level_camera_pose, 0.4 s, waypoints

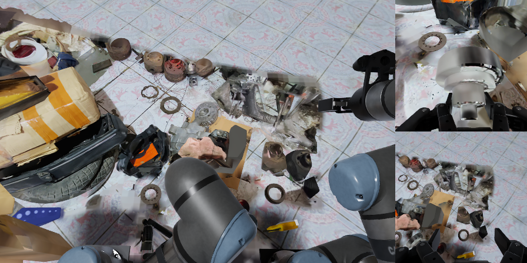R 364 580 383, 1 88 47, 100 1 -3, 88. L 21 1179 293, -49 76 42, 66 1 75, 53. Camera 1248, 0 88 48, 100 -1 0
R591645346501588547600501497088 L505795323451576542566501575053

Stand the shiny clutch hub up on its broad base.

L501786326453581536562500579036
